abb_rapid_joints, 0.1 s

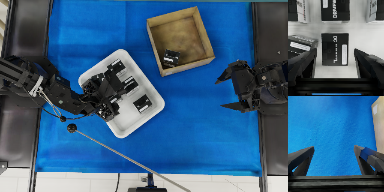R joints 12 -43 57 1 42 -1, -55 -226 163, -12 56 -82, 98 22 1, 69. L joints -24 -1 42 31 44 -83, -61 151 65, 27 -30 -92, -79 -61 -4, 64. Camera -199 18 877, 18 1 -98, 3 -100 -1
T_ROB_R: MoveAbsJ [12.1,-43.3,57.2,0.9,41.9,-1.3], vmax, fine, tool0;
T_ROB_R: g_MoveTo 68.8;
T_ROB_L: MoveAbsJ [-24.3,-1.4,42.0,31.5,43.8,-82.7], vmax, fine, tool0;
T_ROB_L: g_MoveTo 64.1;

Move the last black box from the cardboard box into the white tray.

T_ROB_R: g_MoveTo 69.8;
T_ROB_L: MoveAbsJ [-19.2,-6.7,36.1,24.4,49.1,-66.6], vmax, fine, tool0;
T_ROB_L: g_MoveTo 64.2;
